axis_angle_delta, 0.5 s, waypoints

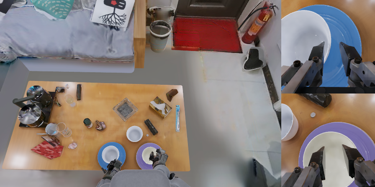R 306 -114 122, 53 4 -85, -26 -94 -20, 30. L 264 141 67, 63 -11 -77, -49 -83 -28, 23. Camera 52 11 1510, 46 -2 -89, 1 -100 2

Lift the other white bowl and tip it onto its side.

right position: 11.1 8.4 -3.4; rotation: 0.44 -0.89 -0.16 7.8; gripper: 3.0
left position: -1.7 0.5 5.5; rotation: 0.31 -0.90 0.30 0.5; gripper: 2.4
